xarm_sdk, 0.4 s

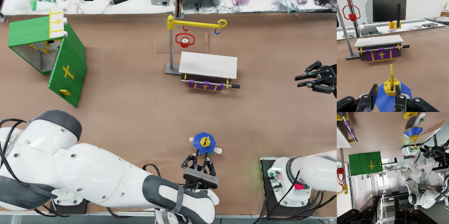R 306 -445 371, -10 97 -21, -99 -7 14, 24. L 65 -93 197, 87 -27 -42, -31 -95 -5, 30. Camera -38 26 1051, 32 2 -95, 0 -100 -2
right.set_servo_cartesian([305.9, -445.4, 371.4, 145.5, 75.5, -119.4])
right.set_gripper_position(239)
left.set_servo_cartesian([64.6, -92.5, 197.4, -173.5, -64.8, -24.2])
left.set_gripper_position(297)

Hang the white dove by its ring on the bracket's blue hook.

right.set_servo_cartesian([305.9, -445.4, 371.6, 145.5, 75.5, -119.4])
right.set_gripper_position(235)
left.set_servo_cartesian([65.5, -99.4, 178.3, -179.8, -77.0, -21.5])
